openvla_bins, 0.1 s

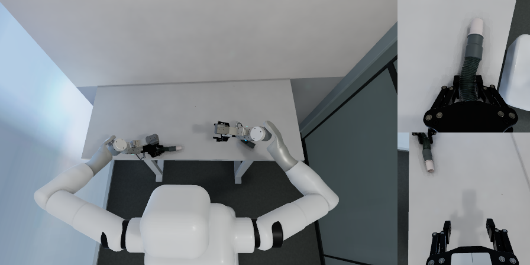R 86 -6 1121, -67 -6 74, 9 -100 1, 57. L -201 91 1236, 69 9 72, 28 88 -38, 24. Camera 1194, -1 -39 -92

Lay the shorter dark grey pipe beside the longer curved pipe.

127 128 127 128 128 128 206 128 128 128 128 128 128 37
